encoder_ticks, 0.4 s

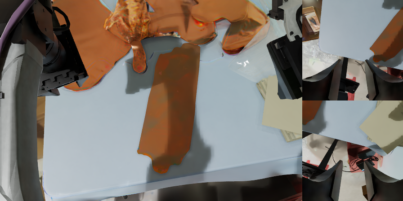R joints -17 90 105 -85 -16 -41, 296 -214 275, 39 17 -90, 44 -90 3, 40. L joints 9 87 103 -79 -7 -14, 298 211 284, 42 19 -89, 42 -91 0, 41. Camera 2 6 721, 51 8 -86, 4 -100 -7
1855,3076,3244,1084,1865,1586,40,2148,3035,3216,1149,1964,1885,41

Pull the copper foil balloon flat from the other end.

1850,3083,3267,1078,1836,1605,40,2148,3035,3216,1149,1964,1885,40
